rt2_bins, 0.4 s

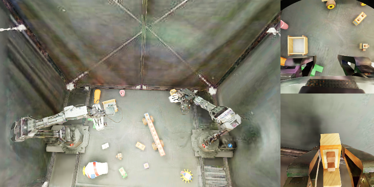R 317 -266 71, 21 6 -98, -33 95 -1, 31. L 84 227 229, 10 -29 -95, -96 -29 -2, 51. Camera -219 11 1244, 44 0 -90, 3 -100 2

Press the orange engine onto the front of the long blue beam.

0 118 162 135 128 129 130 255 128 128 128 128 128 128 0
